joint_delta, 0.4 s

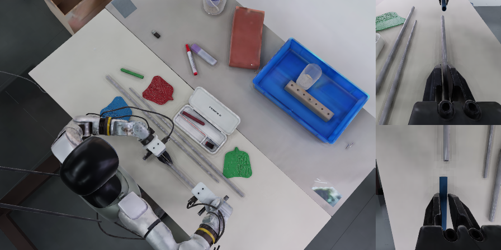R joints 14 -95 10 -7 19 -5 59, 169 -285 44, 1 22 -98, 100 -8 -1, 12. L joints -27 26 -49 -4 -12 16 -43, 188 -82 21, -6 -89 -45, -100 7 0, 7. Camera 65 -269 1431, 19 16 -97, 65 -76 1

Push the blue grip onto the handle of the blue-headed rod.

R419548548460465577511495 L500500500500500500500493
